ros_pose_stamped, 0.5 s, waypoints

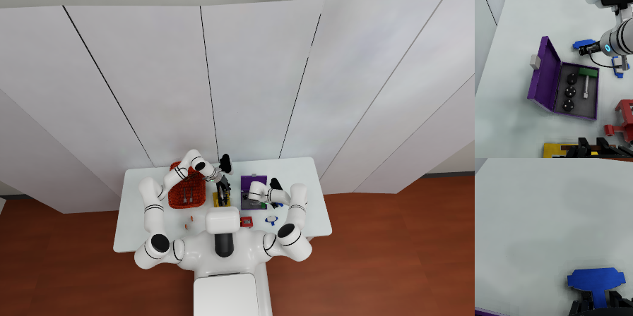R 318 -288 18, 15 -43 -89, -95 -33 0, 28. L 353 -22 205, 2 -38 -92, -99 -12 3, 16. Camera -178 -34 1420, 50 -3 -87, -7 -100 0
right_pose: {position: {x: 0.3178, y: -0.2880, z: 0.0184}, orientation: {x: 0.791, y: -0.565, z: 0.191, w: 0.135}}
right_gripper: {position: 0.0278}
left_pose: {position: {x: 0.3529, y: -0.0225, z: 0.2051}, orientation: {x: 0.735, y: -0.650, z: 0.136, w: 0.138}}
left_gripper: {position: 0.0159}

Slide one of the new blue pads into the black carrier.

right_pose: {position: {x: 0.3184, y: -0.2888, z: 0.0155}, orientation: {x: 0.795, y: -0.561, z: 0.190, w: 0.132}}
right_gripper: {position: 0.0000}
left_pose: {position: {x: 0.4210, y: 0.0516, z: 0.2388}, orientation: {x: 0.876, y: -0.454, z: 0.131, w: 0.100}}
left_gripper: {position: 0.0000}
